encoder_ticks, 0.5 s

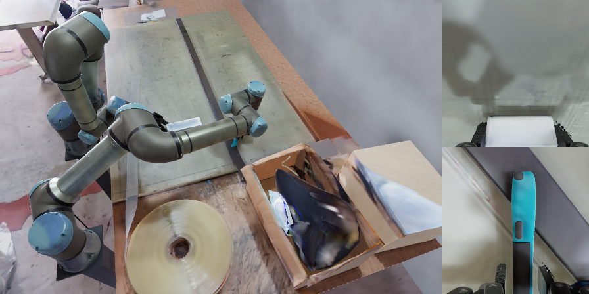R joints 103 -28 38 -94 -83 -36, 770 78 25, -15 9 -98, -74 65 17, 31. L joints 49 -63 160 -222 -64 -32, 434 226 21, 66 1 -75, 0 100 1, 61. Camera 429 -675 998, 18 58 -80, 95 -30 0
3221,1732,2480,981,1100,1644,31,2607,1332,3873,-479,1316,1683,61

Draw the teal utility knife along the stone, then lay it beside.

3223,1732,2483,977,1101,1646,0,2607,1332,3873,-479,1316,1683,20
